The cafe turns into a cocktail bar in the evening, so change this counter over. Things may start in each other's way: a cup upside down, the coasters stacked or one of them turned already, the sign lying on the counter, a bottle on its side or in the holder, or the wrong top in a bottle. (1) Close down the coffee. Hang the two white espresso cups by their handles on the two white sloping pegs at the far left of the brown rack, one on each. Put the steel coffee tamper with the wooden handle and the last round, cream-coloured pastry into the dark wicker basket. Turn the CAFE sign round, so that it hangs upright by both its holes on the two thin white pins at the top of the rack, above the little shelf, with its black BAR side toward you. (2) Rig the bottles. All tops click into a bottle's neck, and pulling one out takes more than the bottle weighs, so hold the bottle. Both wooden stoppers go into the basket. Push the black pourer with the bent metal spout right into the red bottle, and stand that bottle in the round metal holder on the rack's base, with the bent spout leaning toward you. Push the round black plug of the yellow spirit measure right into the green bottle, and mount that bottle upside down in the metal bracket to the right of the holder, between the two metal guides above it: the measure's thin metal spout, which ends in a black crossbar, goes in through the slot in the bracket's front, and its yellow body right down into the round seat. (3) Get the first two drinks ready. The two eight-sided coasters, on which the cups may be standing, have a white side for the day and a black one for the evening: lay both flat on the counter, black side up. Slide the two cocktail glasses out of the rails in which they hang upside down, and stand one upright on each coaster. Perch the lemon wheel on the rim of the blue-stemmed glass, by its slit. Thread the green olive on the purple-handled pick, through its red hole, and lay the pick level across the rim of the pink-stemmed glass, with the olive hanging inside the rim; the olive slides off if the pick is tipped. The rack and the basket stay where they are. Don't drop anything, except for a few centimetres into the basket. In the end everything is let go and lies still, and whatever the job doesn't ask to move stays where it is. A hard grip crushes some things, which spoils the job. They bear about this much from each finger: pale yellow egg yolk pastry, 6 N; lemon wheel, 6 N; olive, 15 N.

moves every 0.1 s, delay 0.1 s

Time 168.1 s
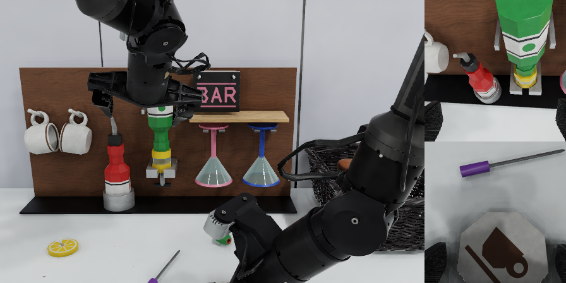C517 R501590368443572540557500582096 L473541422481566573598517510096

R500499502
R500499501
hold
hold
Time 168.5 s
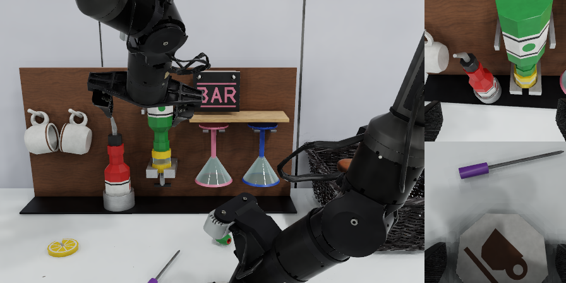C517 R501590368442571541558501581096 L473541422481566573598517510096

hold
hold
hold
R501500499499500499467
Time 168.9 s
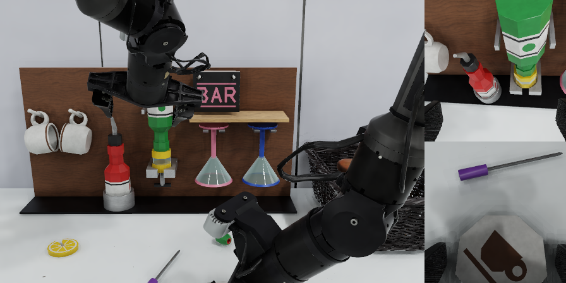C517 R501590368442571541558501581096 L473541422481566573598517510096

R501500499499500499467
R501500499499500499480
R501500500500500499489
R501500500500500499490
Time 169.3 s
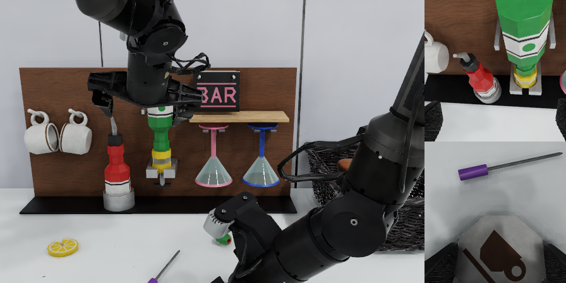C517 R501590368442571541558501581074 L473541422481566573598517510096

R501500500499500500490
R500490499
R500480499
R500469503498506506490 L502503494497497494500
R500462507496512513490 L505504489495494488500
R501459510492520522490 L512507478490489478500
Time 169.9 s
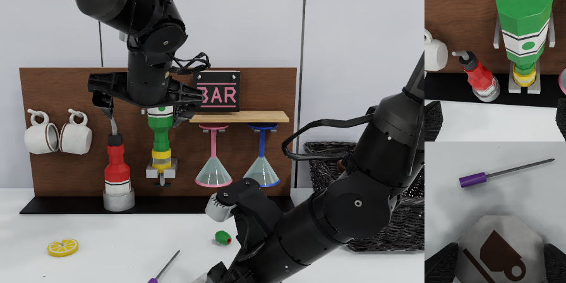C517 R502584369443571542561504579074 L474542421482567572598515511096

R505459511488525528490 L517508470486485471500
R508458514486528533490 L524506464482482465500
R509455517486529536490 L530503462481482463500
R511453517486528538490 L536496461481483463500
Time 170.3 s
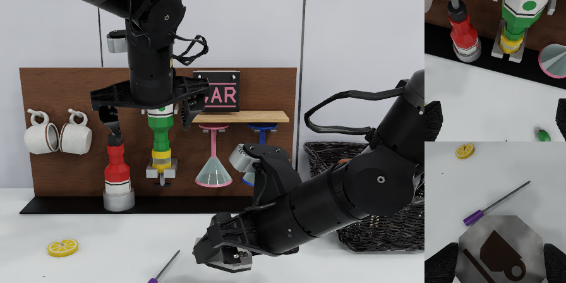C517 R503572371437560549575531558074 L479545411494582557595488527096

R513452516487527538490 L540491461481485463500
R516452514487525539490 L543485462481486464500
R518452514487524540490 L544480463480488465500
R520452513487522541490 L545474464480490466500
